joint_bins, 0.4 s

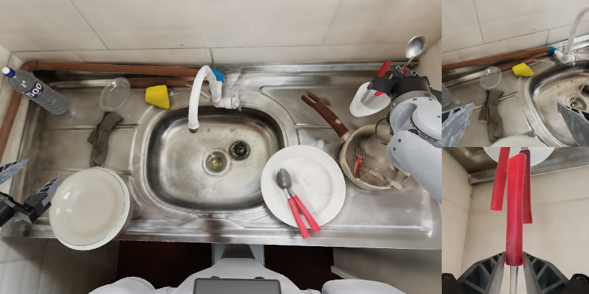R joints -94 44 83 -123 -37 6 34, 491 -376 245, 83 -25 -50, 29 96 0, 14. L joints 3 52 -23 -124 -75 41 -52, 253 403 285, 76 -29 -58, -37 -93 -1, 83. Camera 157 1 837, 26 5 -97, 0 -100 -6

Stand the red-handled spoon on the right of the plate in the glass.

129 128 122 127 124 134 122 0 128 128 128 128 128 128 128 255
